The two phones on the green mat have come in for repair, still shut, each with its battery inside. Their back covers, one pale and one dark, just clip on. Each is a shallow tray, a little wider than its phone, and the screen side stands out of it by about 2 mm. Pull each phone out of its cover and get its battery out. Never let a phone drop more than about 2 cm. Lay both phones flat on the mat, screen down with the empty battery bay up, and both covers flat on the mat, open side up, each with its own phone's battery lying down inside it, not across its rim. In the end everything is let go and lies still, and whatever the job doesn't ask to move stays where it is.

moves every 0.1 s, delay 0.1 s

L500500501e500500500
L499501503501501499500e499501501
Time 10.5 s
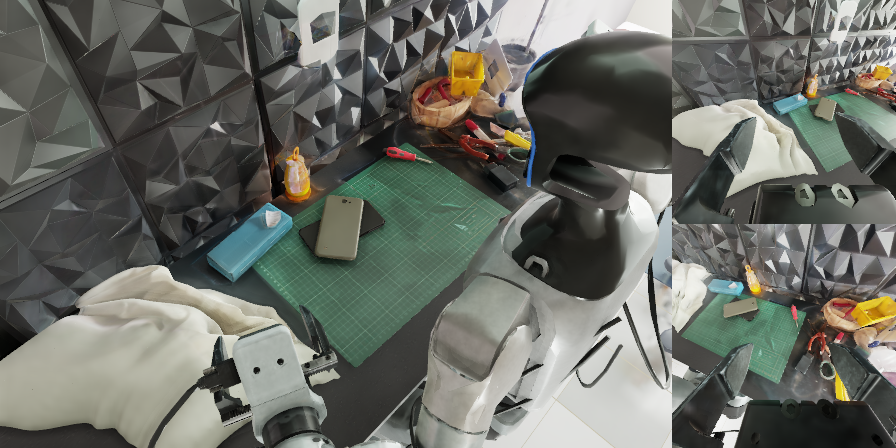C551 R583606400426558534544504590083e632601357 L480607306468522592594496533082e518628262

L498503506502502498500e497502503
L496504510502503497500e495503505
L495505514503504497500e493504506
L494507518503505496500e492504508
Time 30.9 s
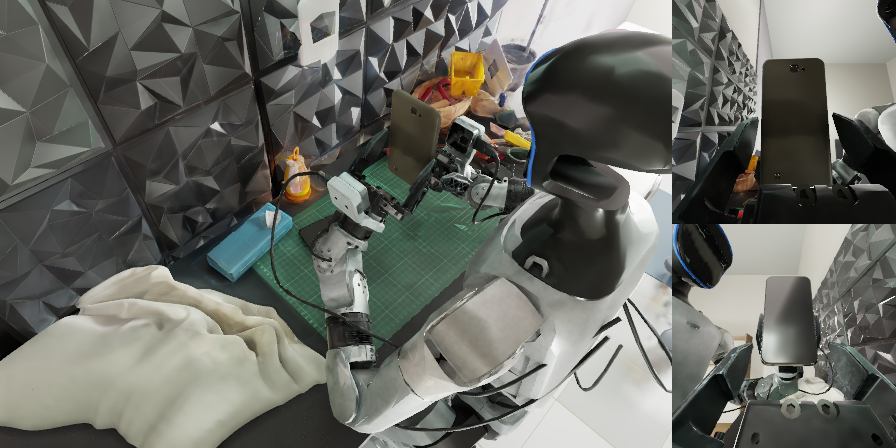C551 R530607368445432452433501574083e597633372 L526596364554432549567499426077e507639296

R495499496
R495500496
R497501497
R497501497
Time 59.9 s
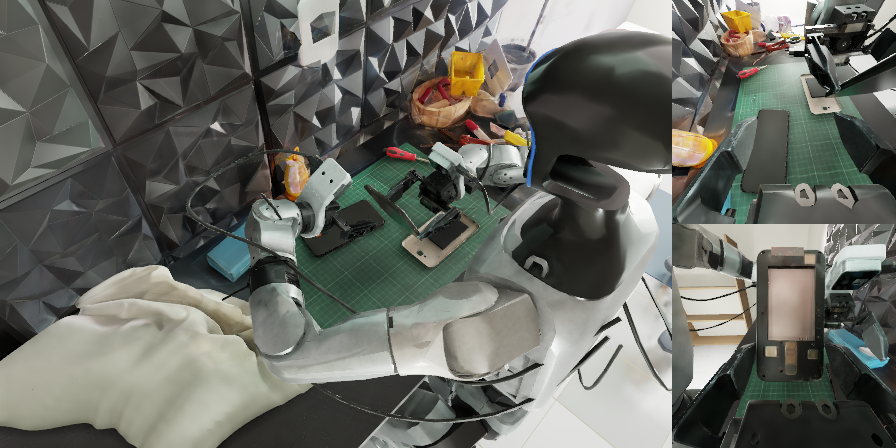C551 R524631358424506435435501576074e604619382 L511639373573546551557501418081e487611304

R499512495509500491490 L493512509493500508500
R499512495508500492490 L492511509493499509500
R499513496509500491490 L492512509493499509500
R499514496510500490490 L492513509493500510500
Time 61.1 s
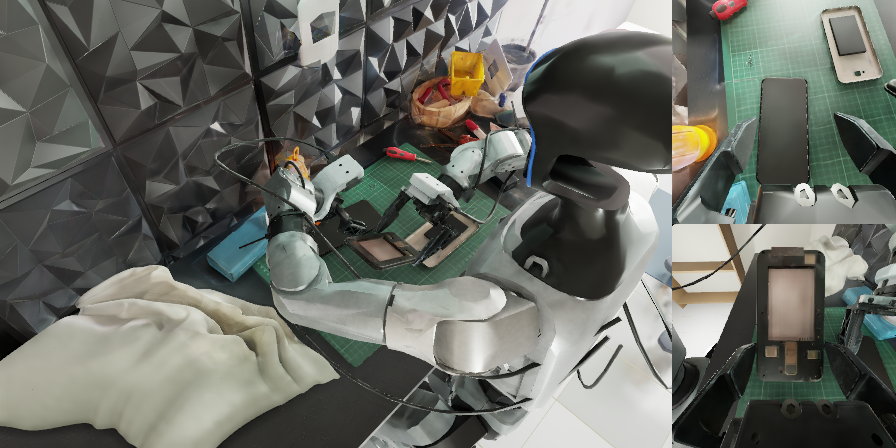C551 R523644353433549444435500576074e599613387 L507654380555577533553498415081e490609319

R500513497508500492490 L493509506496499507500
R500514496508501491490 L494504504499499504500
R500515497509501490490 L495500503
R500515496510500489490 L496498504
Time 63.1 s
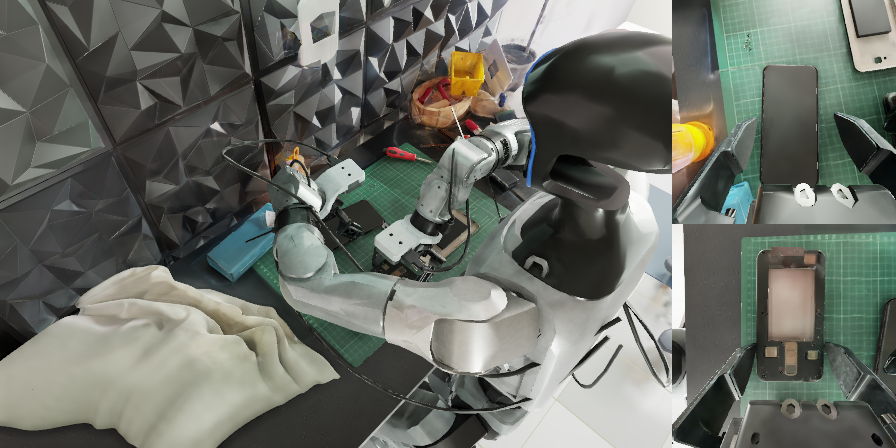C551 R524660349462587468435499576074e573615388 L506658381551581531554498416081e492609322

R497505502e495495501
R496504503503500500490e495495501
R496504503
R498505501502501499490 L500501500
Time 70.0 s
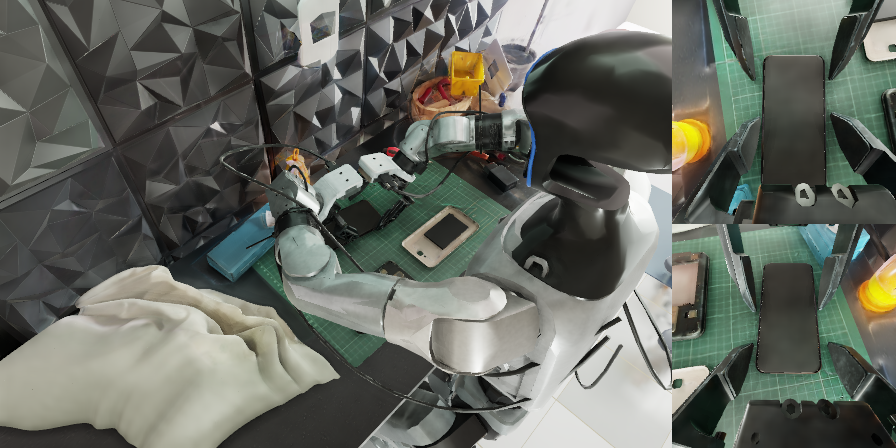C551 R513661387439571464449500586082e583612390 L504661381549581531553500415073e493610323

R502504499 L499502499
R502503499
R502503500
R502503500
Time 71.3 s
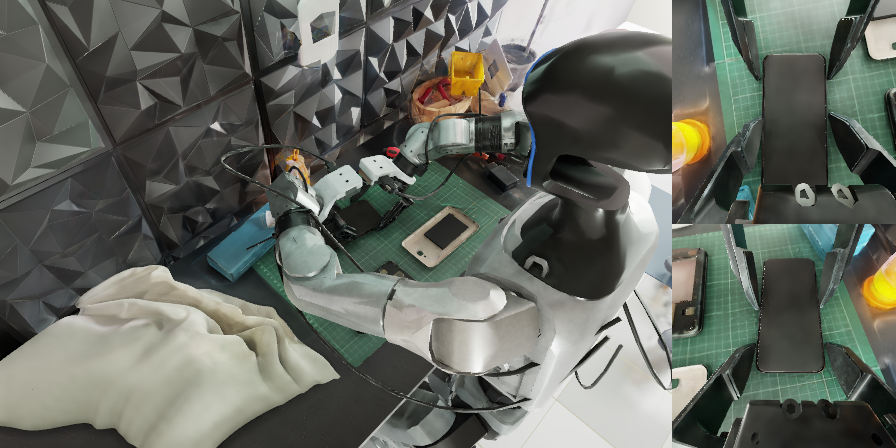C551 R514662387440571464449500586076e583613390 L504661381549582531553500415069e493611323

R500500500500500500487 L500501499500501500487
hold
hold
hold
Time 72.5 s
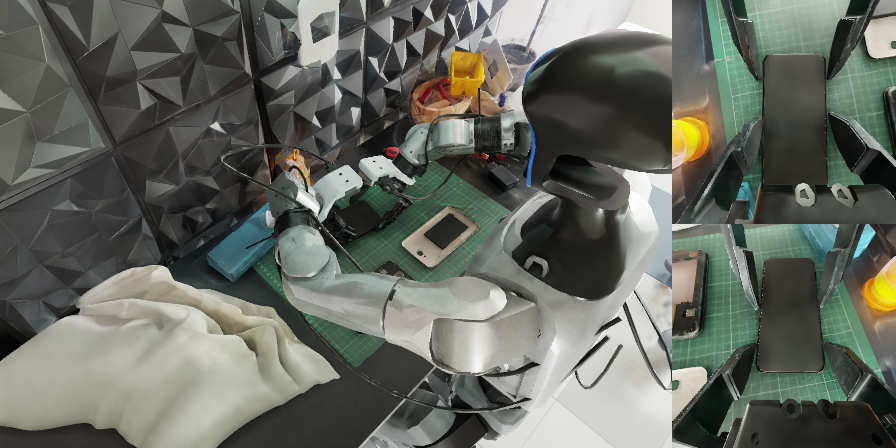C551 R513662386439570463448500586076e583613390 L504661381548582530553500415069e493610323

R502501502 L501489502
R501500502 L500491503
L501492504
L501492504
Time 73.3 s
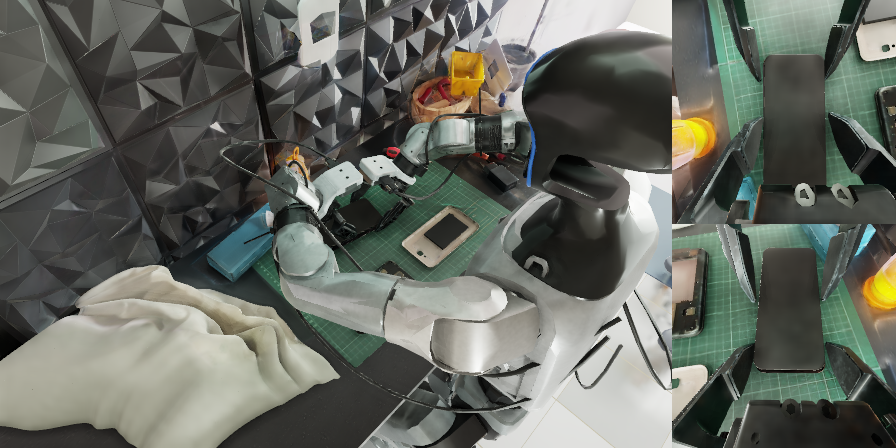C551 R514662387440571464449500586076e583613390 L504658381549582530552500415069e492609323

L500498501
hold
hold
hold
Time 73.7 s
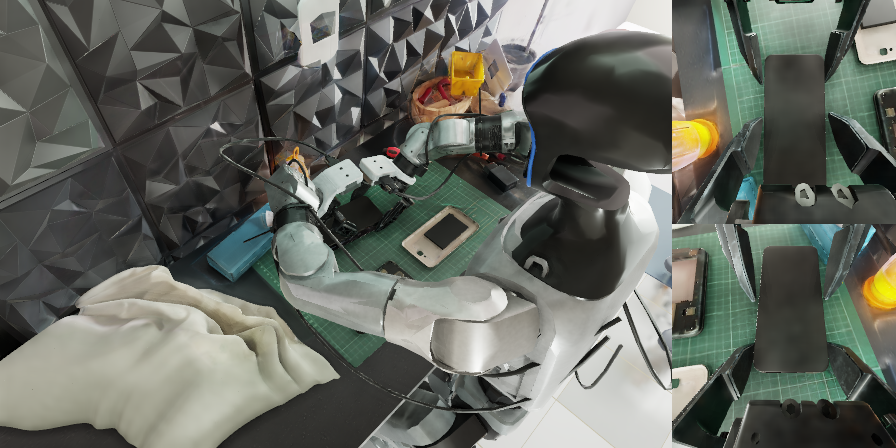C551 R514662387440571464449500586076e583613390 L504658381549582530552501415069e492609323

hold
R500500500500500500514
R500500500500500500507
R500500500500500500505
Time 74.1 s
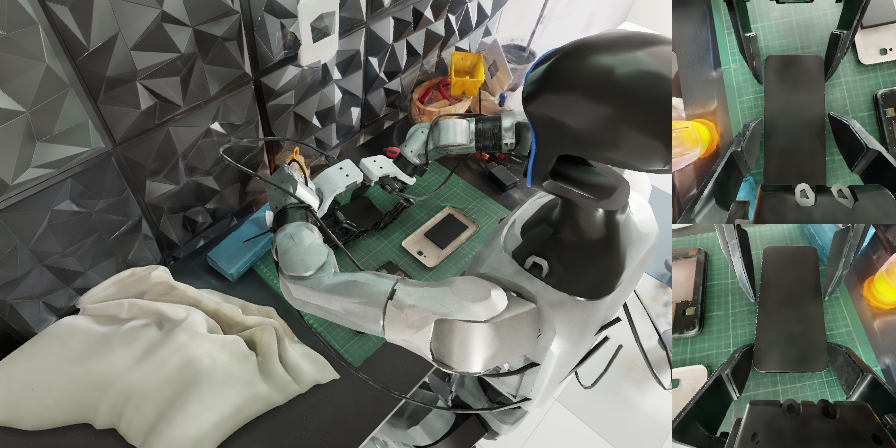C551 R514663387440571464449500586081e583613390 L504658381549582530552501415069e492608323

hold
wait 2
R502492501 L498492499
R505485503499500501500 L497484498
R506478500495499507500 L499477496505499493490
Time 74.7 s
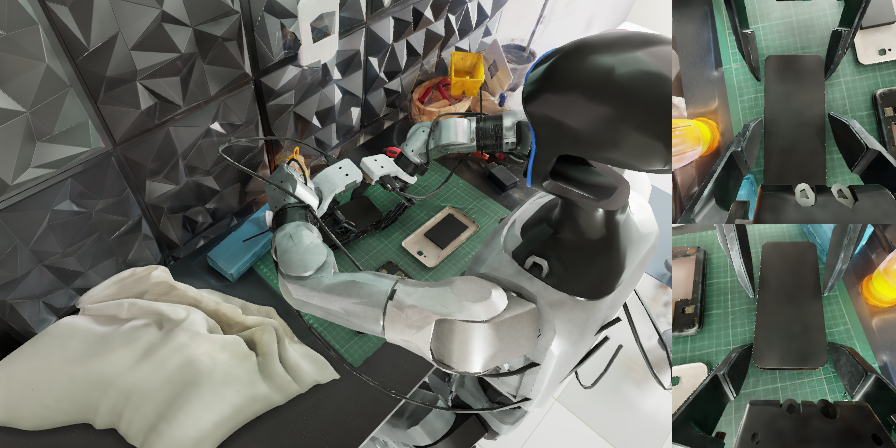C551 R516661388440572465449500586082e585612390 L503656381548582531553501415069e491608321

R505473495489498514500 L504474495510498486490
R505471491486497518500 L509473494514498482490
R503469489486497519500 L514472495515500482490
R503468489487497520500 L515471495516500482490
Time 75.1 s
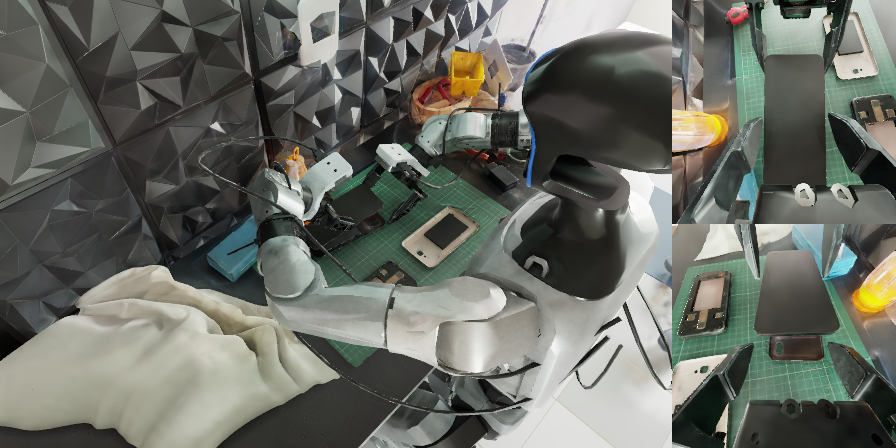C551 R519654386431556455447503585082e591612390 L504647378561568541556501417069e488608314

R504469488487497520500 L515471495516499482490
R504469488487497520500 L515471494516499481490
R505469488487497520500 L515471494516499481490
R506469488486498520500 L514470493516498482490
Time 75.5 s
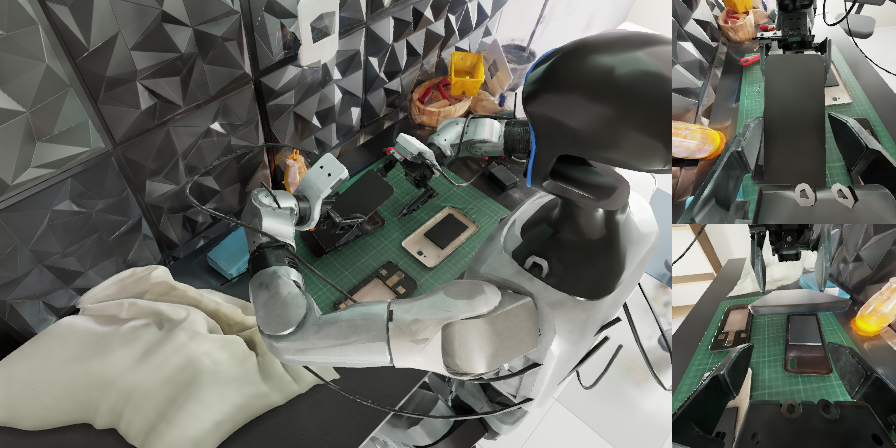C551 R521646381423533446444504583082e596615387 L509639375572545552558502418069e487611306

R506470488486498520500 L513470493516498482490
R506470487486497519500 L514470493517498482490
R506470487486497519500 L513469493517498482490
R507471488486498519500 L512469491516498482490
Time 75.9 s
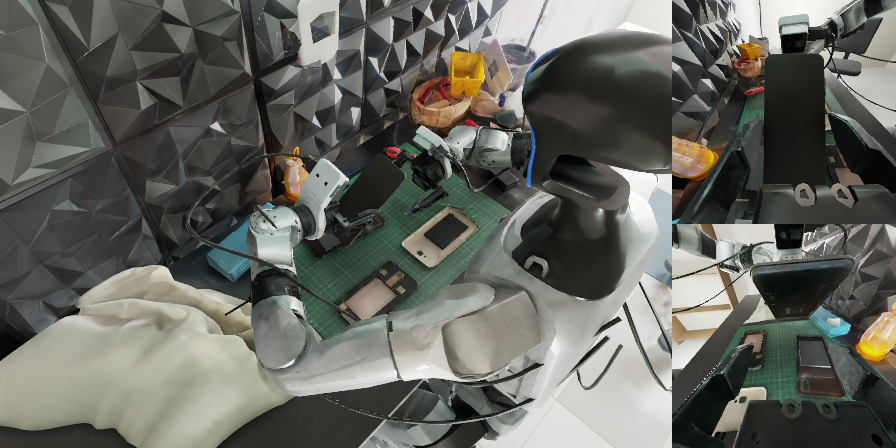C551 R523637377420507440440505580082e599619384 L513630372577519560561502421069e488615299

R508472488486498519500 L512469491516498482490
R508472488487498519500 L512470491516498482490
R508472488486498519500 L512471490516498482490
R508472488486498519500 L511471490516498482490
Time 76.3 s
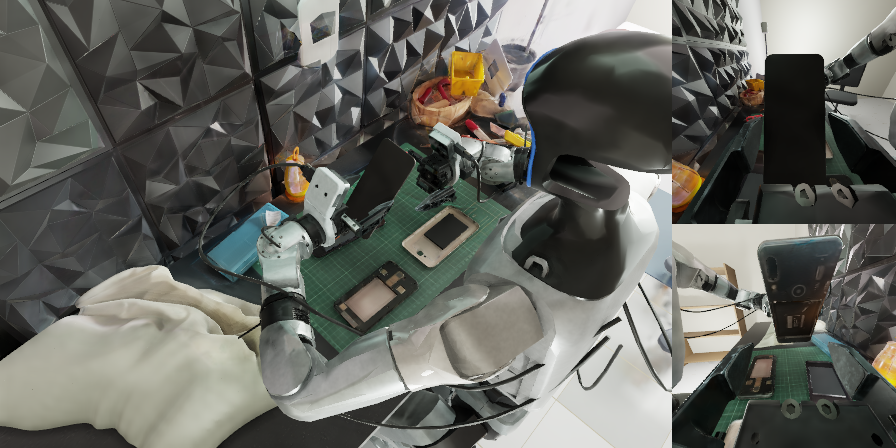C551 R526628372423480439438504578082e600624381 L517621369577491564564502423069e490619294

R508473488486498519500 L512471490516498481490
R506473488486497519500 L512471490516497481490
R505473488486497518500 L511471489516497481490
R501477489490498512500 L510474489515498483490
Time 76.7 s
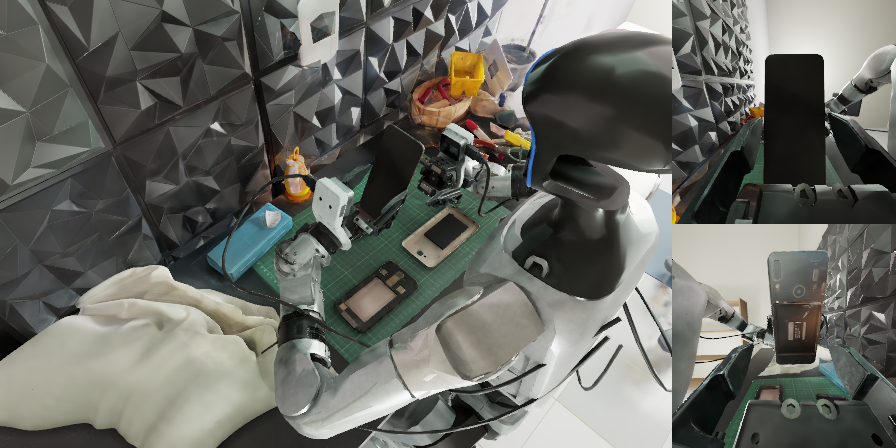C551 R528619368432454443435502576082e599628377 L521612366569464562567500426069e494624291

R497480490494499507500 L509477489513498485490
R497488493497500503500 L506486493508499491490
R498494495 L504493496504500495490
R500498496 L502498498
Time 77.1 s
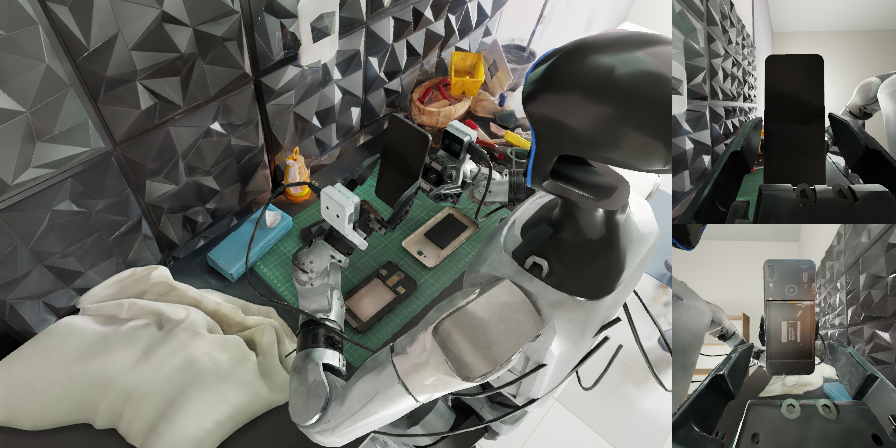C551 R527614367435448445435501576082e598629376 L523606364563449559568500427068e496628290

R500500497 L502500498
R500500497 L503500498
R500500497 L503500498
R500500497 L502501498
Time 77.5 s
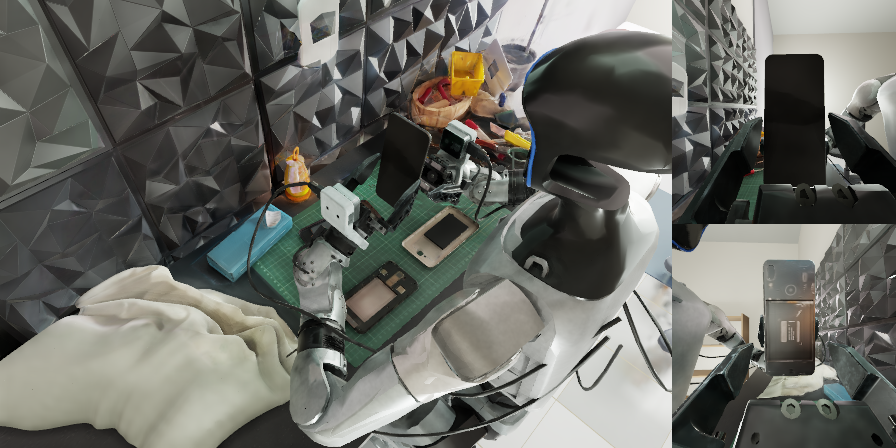C551 R527614366435447445435501576082e598629376 L523606364562448558568500427068e496628290

R501500498 L501501499
hold
hold
hold
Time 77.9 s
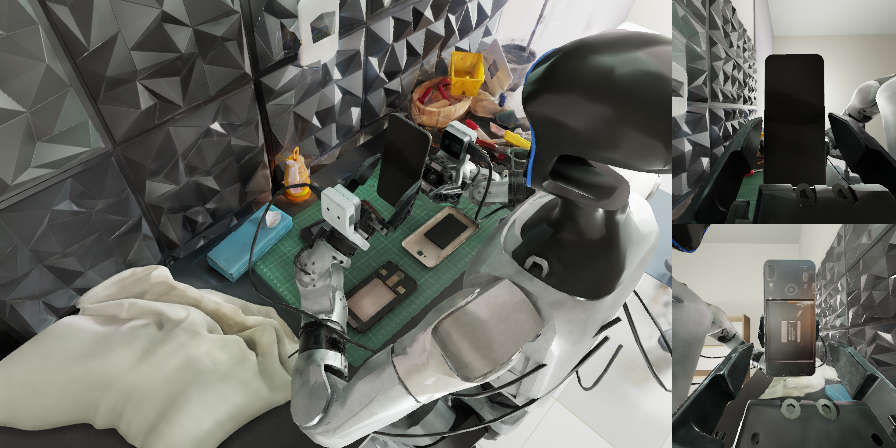C551 R527614366435447445435501576082e598629376 L523606363562448558568499427068e497628290

R498501499501498499500
R495501498502496499500
R495501499502496499500
R495501498
R496500497
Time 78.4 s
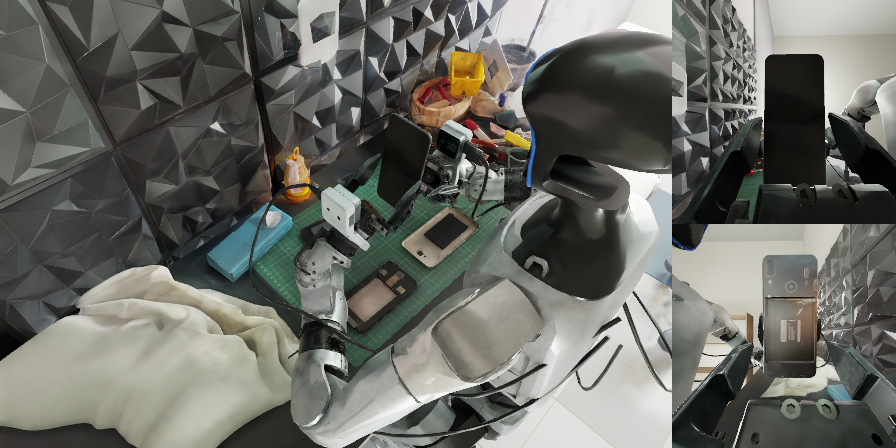C551 R526614365437449442432501573082e596629377 L523606363562448558568499427068e497629290

R495499496
R495499495
R496499496
R497499497
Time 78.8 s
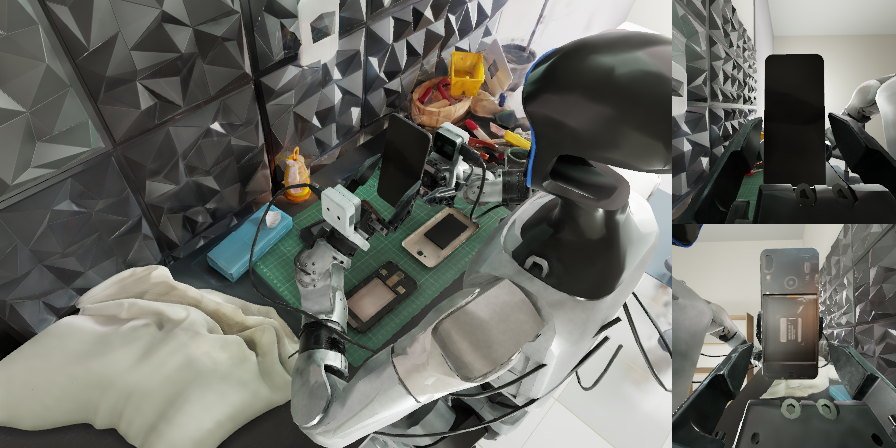C551 R524614364437449442432501573082e596630377 L523606363562448558568499427068e497629290

R497499498
R498499498
R498499499
hold
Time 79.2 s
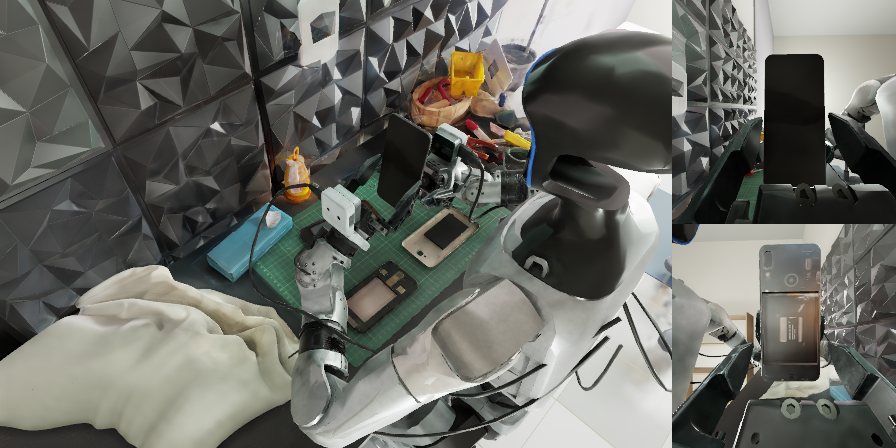C551 R523614363437449442431501573082e595630377 L523606363562448558568499427068e497629290

hold
hold
hold
hold
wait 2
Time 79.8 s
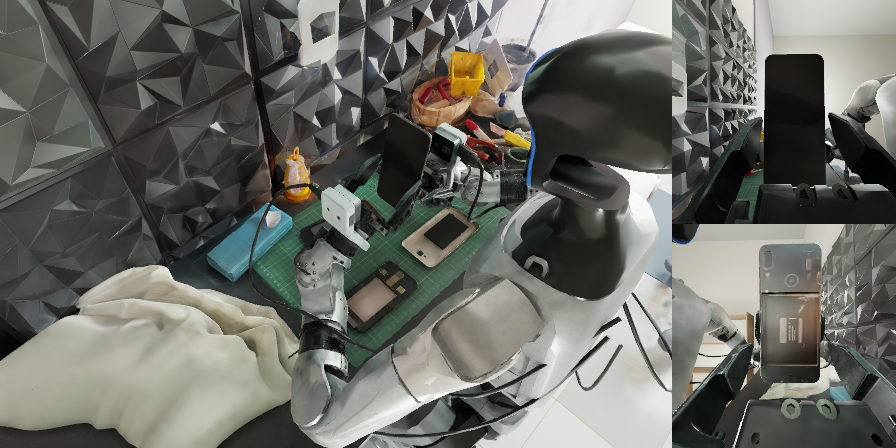C551 R523614363437449441431501573082e595630377 L523606363562448558568499427068e497629290

R500500500500500500474
R500500500500500500474
R500500500500500500486
R500500500500500500487
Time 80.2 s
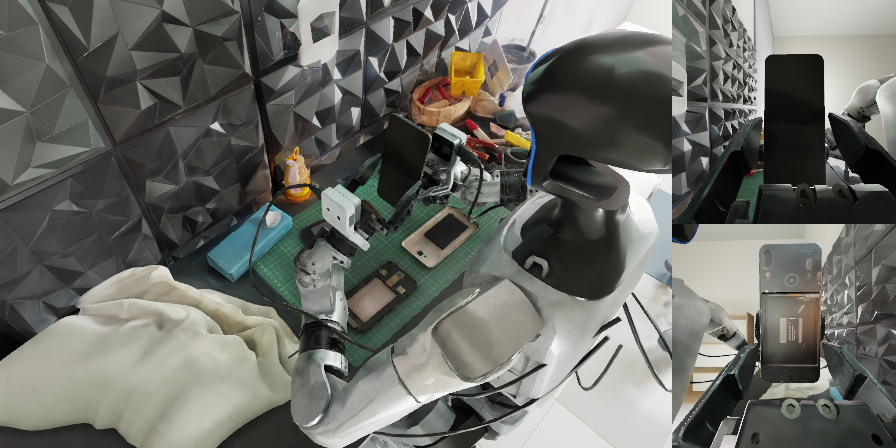C551 R523614363437449441431501573069e595630377 L523606363562448558568499427068e497629290

R500500500500500500487
R500500500500500500487
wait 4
L500500500500500500514
L500500500500500500514
L500500500500500500510
hold
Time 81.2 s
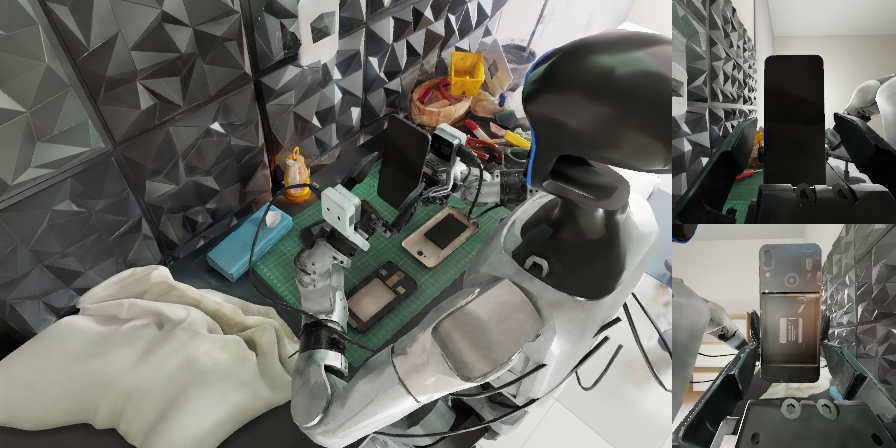C551 R523614363437449441431501573069e595630377 L523606363562447558568499427081e497628290

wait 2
L497496497
L493492493
L486484487
L482479483
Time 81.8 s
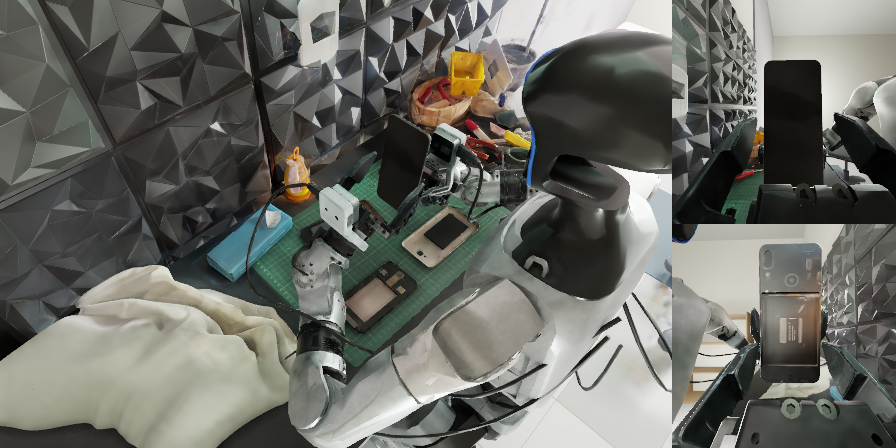C551 R523614363437449441431501573069e595630377 L521604361562448558568500427081e495626288

L480476480
L479474480
L486482487
L493490494
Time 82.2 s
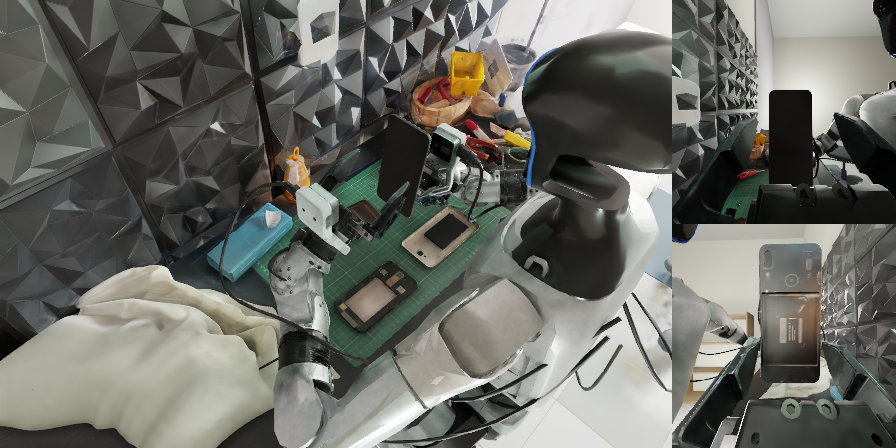C551 R523614363437449441431501573069e595630377 L515596355562448558568499427081e493620283

L497497499
L497499500
L497500500
L497500500
L497500500
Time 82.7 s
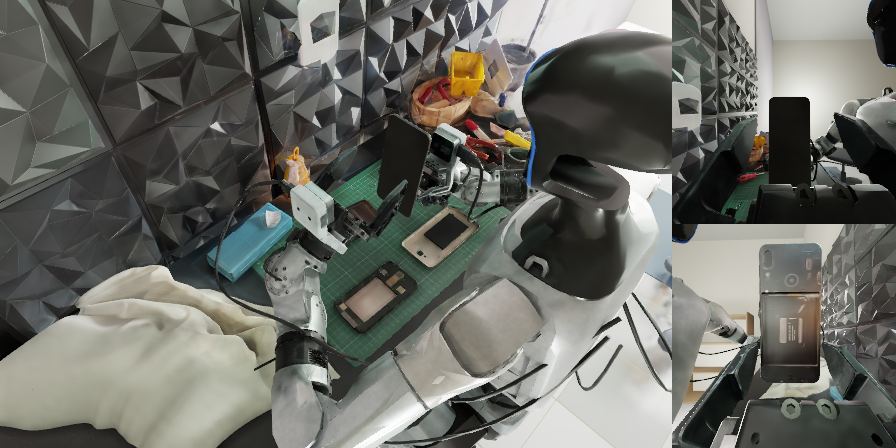C551 R523614363437449441431501573069e595630377 L515595355562447558568499426081e493619282

L498500500
hold
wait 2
R505505505502500498490
R509509511504500496490
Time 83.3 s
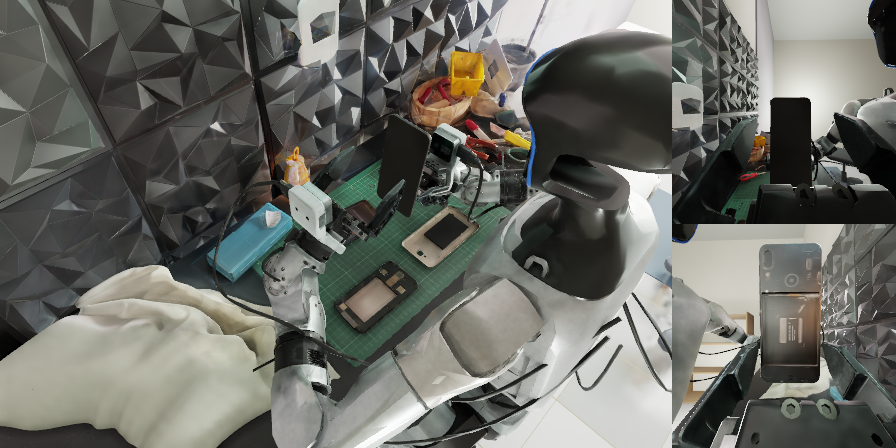C551 R524614363437450441431500572069e596629378 L514595355562447558568499427081e493619282

R511515517509501490490
R511519521511502486490
R511521522513502484490
R510521522513501483490
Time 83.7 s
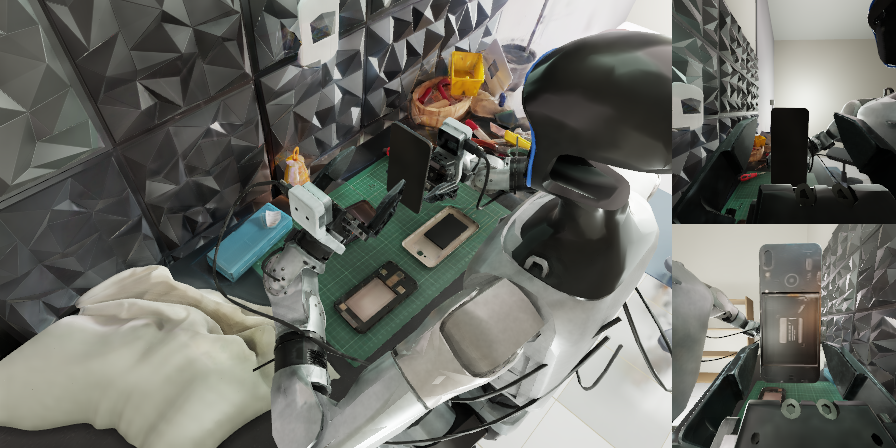C551 R528620369431467435432500573069e600624380 L514595355562447558568499427081e493619282

R510522522514501483490
R510521523515501483490
R510522523515502483490
R510522524515502483490
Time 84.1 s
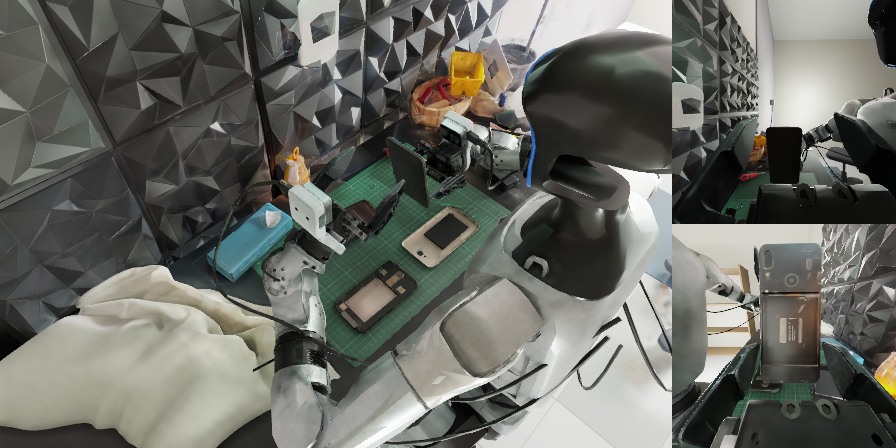C551 R532628376427494432432501573069e602617384 L514595355562447558568499427081e493619282

R510523524515502483490
R510523524515502483490
R511523524515502483490
R512523525516502482490
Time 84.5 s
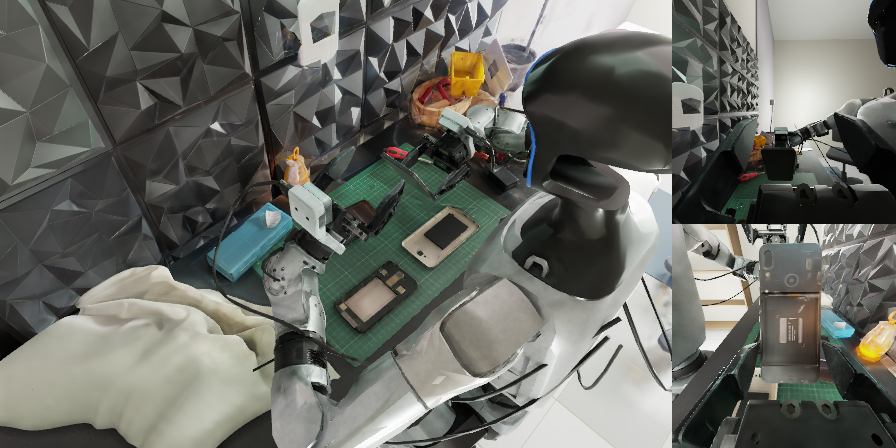C551 R535634382428517433432501573069e603613386 L514595355562447558568499427081e493619282

R512523526516503482490
R513524526516503482490
R513523526515503483490
R513523527516503483490
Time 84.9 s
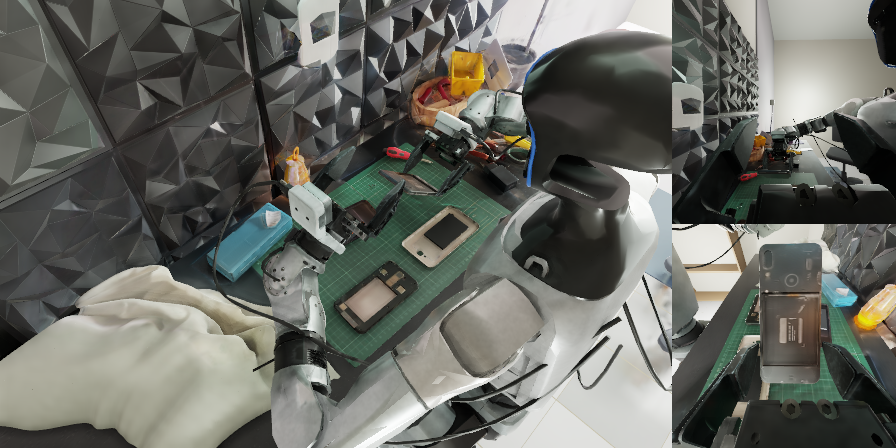C551 R539642389434544438432501573069e602609388 L514595355562447558568499427081e493619282

R513523527516504482490
R514523527516504482490
R514522527516504482490
R514521527516504483490
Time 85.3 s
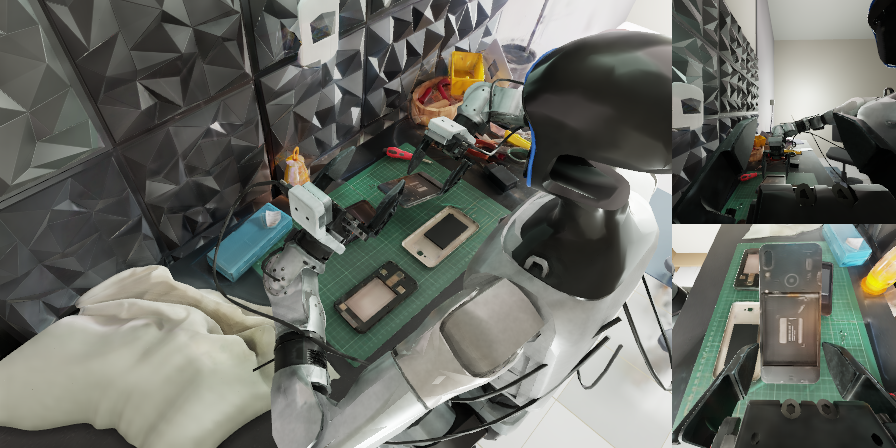C551 R542650396445566449432501574069e600606389 L514595355562447558568499427081e493619282

R511515521511504488490
R510513518509503490490
R508512517509503491490
R507512516509503491490
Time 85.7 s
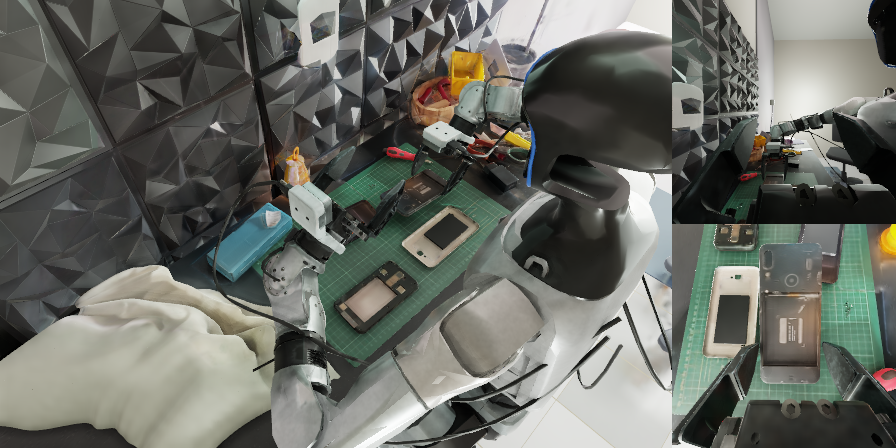C551 R546656402457581460433501574069e599605390 L514595355562447558568499427081e493619282

R507510514508503492490
R504506510505503495490
R502505508503502497490
R502505507502502498490
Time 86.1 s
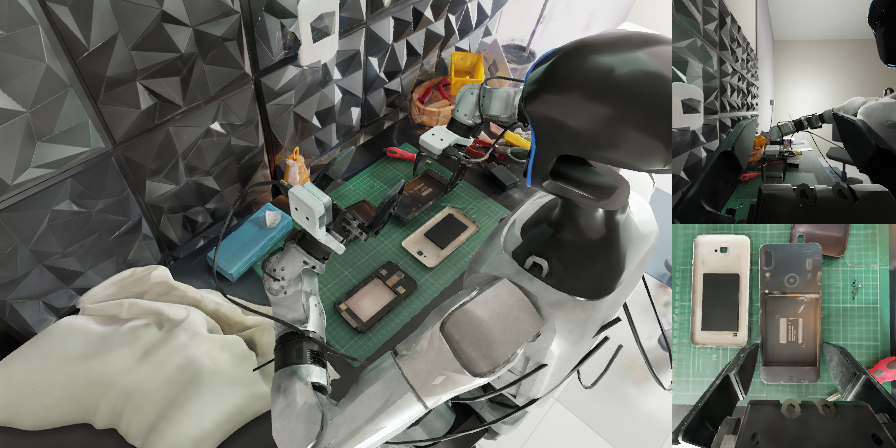C551 R547660403462586465434501575069e598605391 L514595355562447558568499427081e493619282

R502505507503502499490
R502505507503502499490
R502506506502502499490
R502506506502502498490
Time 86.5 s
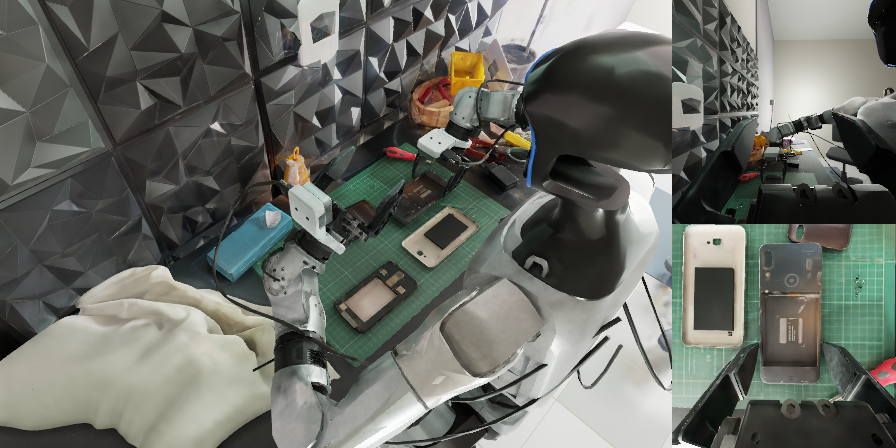C551 R547662404463587466433501575069e597605391 L514595355562447558568499427081e493619282

R503504506502503499490
R503502506501503499490
R502500506501503499490
R503501506501503499490
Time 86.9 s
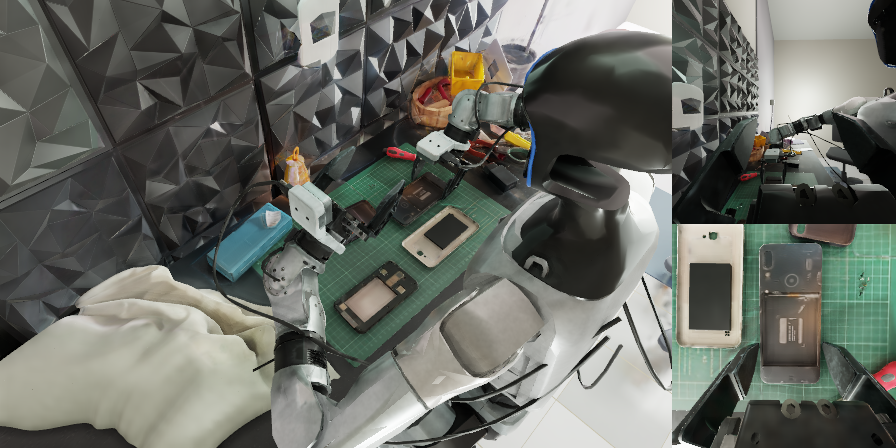C551 R547662404464587467433500574069e597606391 L514595355562447558568499427081e493619282

R502501505
R503501505
R503500505
R502500504
R502500503
R501500501
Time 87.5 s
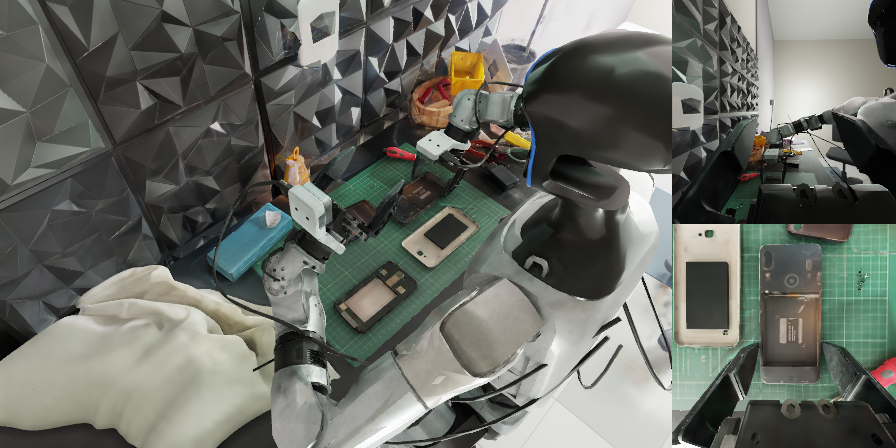C551 R547663405464588468435500576069e597606391 L514595355562447558568499427081e493619282

hold
hold
hold
hold
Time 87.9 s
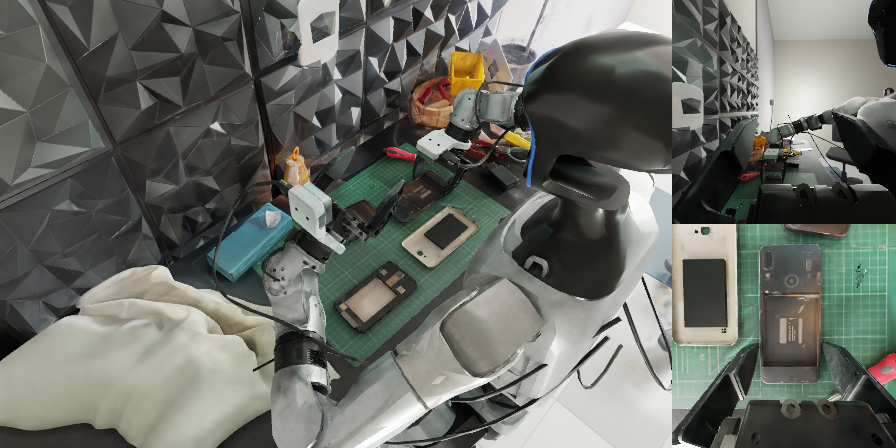C551 R548663405464588469436500576069e597606391 L514595355562447558568499427081e493619282

R500500500500499500514
R500500500500499500514
R500500500500500500510
hold
